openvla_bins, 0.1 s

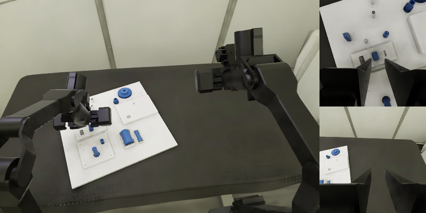R 180 -83 657, -11 -13 99, 99 -11 10, 24. L -258 65 806, -3 33 94, 99 -9 6, 25. Camera 707, 0 -66 -75

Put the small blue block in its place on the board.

128 128 128 128 128 128 71 112 122 136 124 117 116 76
